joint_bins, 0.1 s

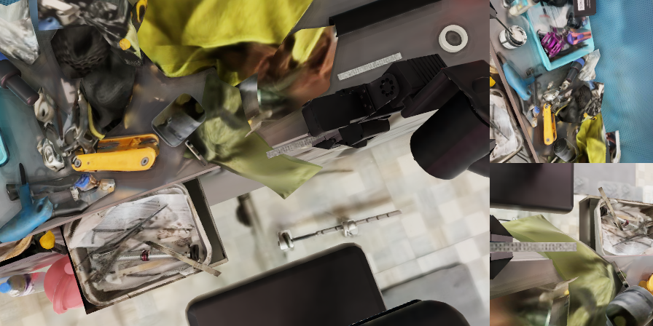R joints -20 -48 38 -131 12 56 76, 354 -130 66, 2 47 -88, 100 0 2, 10. L joints 28 23 68 -155 0 75 -85, 255 437 250, 76 -29 -58, -37 -93 -2, 107. Camera 229 47 899, 15 -5 -99, -34 -94 0

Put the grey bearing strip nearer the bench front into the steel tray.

128 135 134 123 134 139 122 0 128 128 128 128 128 128 128 255
